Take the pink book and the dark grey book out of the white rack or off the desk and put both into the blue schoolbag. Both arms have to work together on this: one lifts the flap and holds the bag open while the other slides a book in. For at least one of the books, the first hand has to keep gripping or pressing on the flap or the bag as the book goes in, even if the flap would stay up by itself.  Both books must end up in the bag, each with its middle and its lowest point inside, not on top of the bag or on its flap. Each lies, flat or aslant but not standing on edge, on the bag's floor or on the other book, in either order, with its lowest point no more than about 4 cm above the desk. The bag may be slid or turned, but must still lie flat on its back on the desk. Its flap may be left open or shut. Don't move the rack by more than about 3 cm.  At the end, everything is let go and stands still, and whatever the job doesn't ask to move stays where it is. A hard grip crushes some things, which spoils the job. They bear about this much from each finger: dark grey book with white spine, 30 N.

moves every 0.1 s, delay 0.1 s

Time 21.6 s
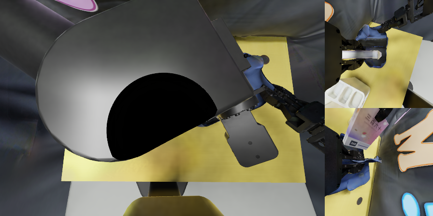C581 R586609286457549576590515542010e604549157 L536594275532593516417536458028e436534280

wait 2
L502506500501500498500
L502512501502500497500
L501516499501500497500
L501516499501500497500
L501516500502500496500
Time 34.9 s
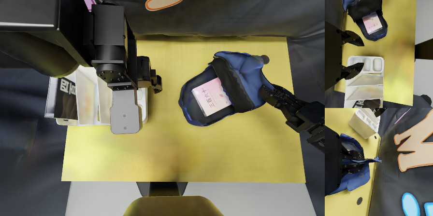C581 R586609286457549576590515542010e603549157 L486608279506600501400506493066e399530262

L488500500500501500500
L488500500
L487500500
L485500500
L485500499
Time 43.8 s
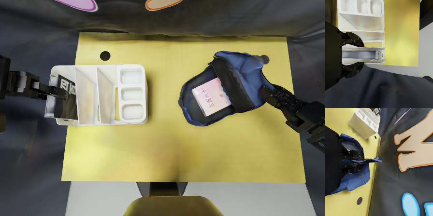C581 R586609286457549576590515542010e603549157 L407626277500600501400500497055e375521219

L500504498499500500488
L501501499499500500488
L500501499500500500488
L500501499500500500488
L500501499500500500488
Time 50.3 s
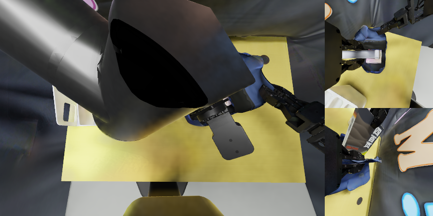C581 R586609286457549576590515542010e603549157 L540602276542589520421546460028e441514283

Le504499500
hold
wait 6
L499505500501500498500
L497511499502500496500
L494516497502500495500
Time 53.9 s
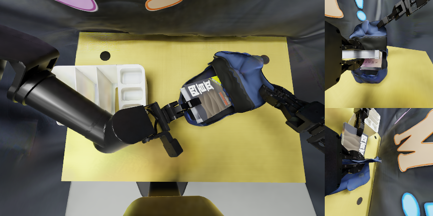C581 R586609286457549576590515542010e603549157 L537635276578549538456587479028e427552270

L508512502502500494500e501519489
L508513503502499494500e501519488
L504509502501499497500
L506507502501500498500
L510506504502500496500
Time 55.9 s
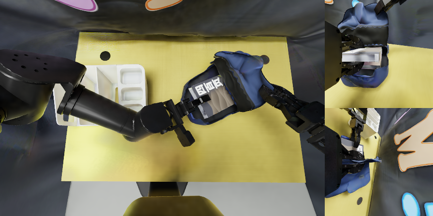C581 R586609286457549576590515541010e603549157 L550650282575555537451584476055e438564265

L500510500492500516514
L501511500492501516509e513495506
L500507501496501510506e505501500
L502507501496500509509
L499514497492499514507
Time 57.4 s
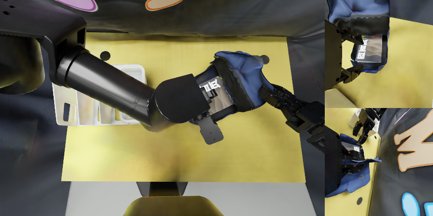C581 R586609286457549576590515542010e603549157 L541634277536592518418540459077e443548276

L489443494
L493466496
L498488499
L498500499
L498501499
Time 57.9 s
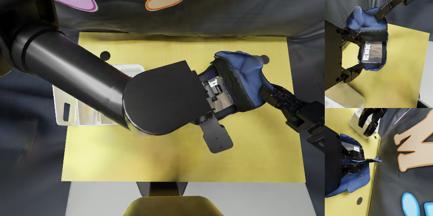C581 R586609286457549576590515542010e603549157 L538620276537591519418541460077e438541278

hold
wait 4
R500499499500500501514
R501498498500500501514
R505494492500500500527
R508491486499500500521
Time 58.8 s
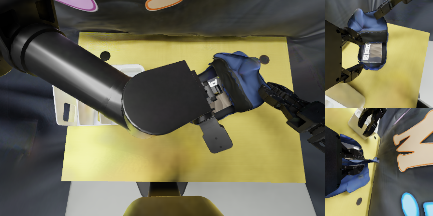C581 R586607285456548576589515542025e602547155 L538620276537591518418541460077e438541278

R514485477499501500518
R518479470499501499510
R521478466499501499509
R521477467499500499506
R514488479
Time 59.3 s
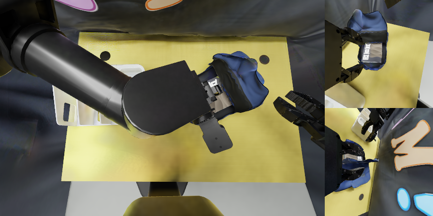C581 R594596272456548576589516542046e598538148 L538620276537591518418541460077e438541278

R507497492
hold
hold
R500502499
R500502499
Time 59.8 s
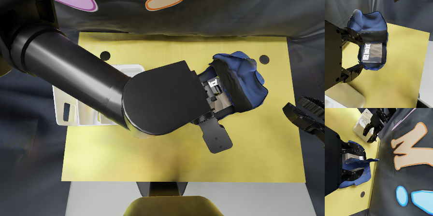C581 R595595270456549576590515542047e596535146 L538620276537591518418541460077e438541278

hold
hold
hold
hold
hold
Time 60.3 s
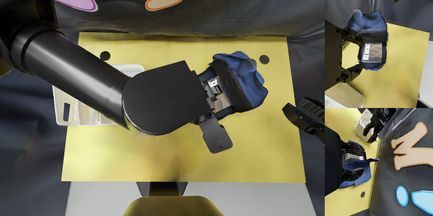C581 R595596270456549576590515542047e596535145 L538620276537591518418541460077e438541278

hold
hold
hold
hold
hold
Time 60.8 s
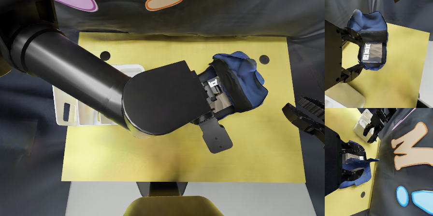C581 R595596270456549576590515542047e596535146 L538620276537591518418541460077e438541278

done
